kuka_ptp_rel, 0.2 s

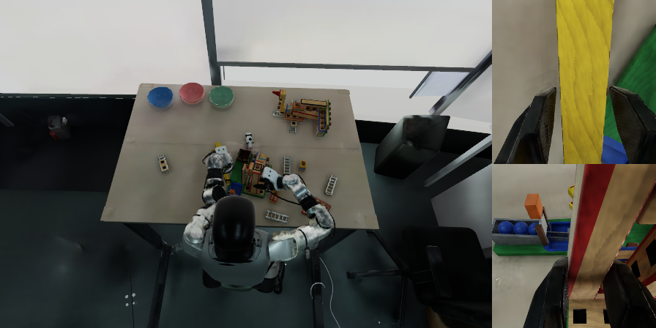R joints -45 -59 39 -1 47 20 50, 299 -62 98, 18 85 -50, 97 -23 -4, 25. L joints -83 -4 53 54 -14 76 60, 387 80 40, 26 7 -96, 31 -95 1, 41. Camera -180 -18 1139, 48 0 -88, 4 -100 2

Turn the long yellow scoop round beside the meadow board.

R: GRIP(0.0)
L: PTP_REL {A1 0.06, A2 0.04, A3 -0.09, A4 0.01, A5 -0.03, A6 0.06, A7 -0.10}
L: GRIP(37.0)
